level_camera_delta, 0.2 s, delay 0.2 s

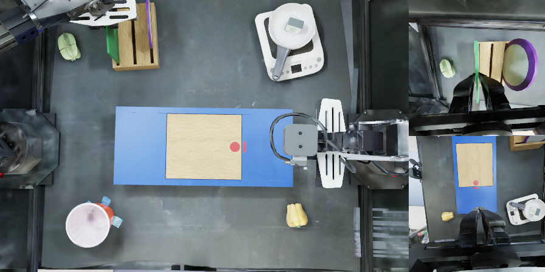R 178 631 21, -45 89 0, 2 1 100, 0. L -220 738 308, -11 98 19, 99 10 9, 4. Camera 848, 1 100 6, 100 -1 0

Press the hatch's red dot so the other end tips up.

R440548500500500499500 L500500500500500500536
